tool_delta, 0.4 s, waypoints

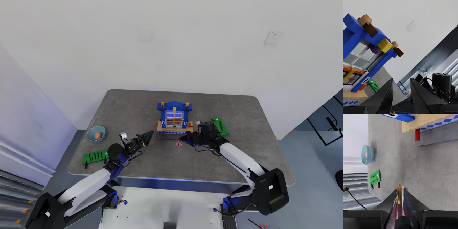R 64 707 404, -79 53 31, 55 83 -2, 5. L -95 614 387, 73 -13 68, 39 -73 -56, 21. Camera 890, 1 77 64, 100 -1 0

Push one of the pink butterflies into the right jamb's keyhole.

R524445491538510503495 L479513521508519468501
